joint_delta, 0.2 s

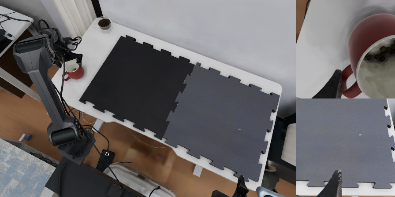R joints 4 1 -26 -4 68 3, 100 -309 357, 76 1 -65, 4 -100 2, 88. L joints 42 134 -88 1 48 13, 317 585 103, -3 -1 -100, 46 -89 0, 98. Camera 6 -2 964, 33 15 -93, 41 -91 0

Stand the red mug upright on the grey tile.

R500500500500500500499 L497513513501469501501
